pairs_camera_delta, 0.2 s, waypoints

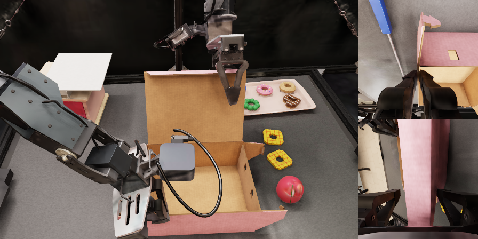R 94 -39 552, 4 100 8, 0 -8 100, 63. L -25 162 496, 51 61 61, -5 -68 73, 2. Camera 530, 0 -73 -69

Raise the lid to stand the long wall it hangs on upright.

R: position x=-2 y=+5 z=-11 rotation rx=-0.9 ry=-2.3 rz=-0.4 grip=+1 | L: grip=-2
